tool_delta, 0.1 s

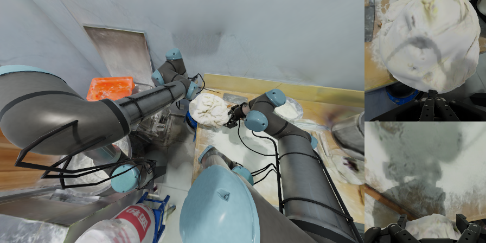R 289 638 283, -29 95 10, -38 -2 -93, 88. L 50 611 429, 31 93 -20, -47 -3 -88, 0. Camera 770, -1 92 39, 100 1 0

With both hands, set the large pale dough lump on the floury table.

R518502500502499503500 L527489512499503505500
